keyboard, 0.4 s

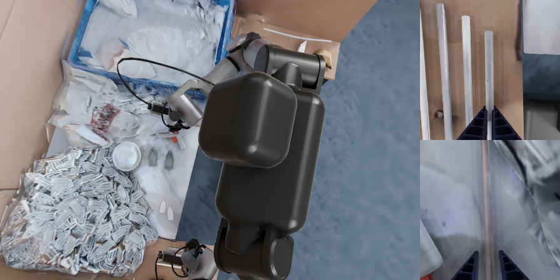R -146 1244 294, -30 95 9, 26 -1 97, 21. L -91 1244 -232, -31 95 3, 16 2 99, 6. Camera 1252, 0 99 16, 100 0 0

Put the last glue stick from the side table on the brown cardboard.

R> x21 L> z13
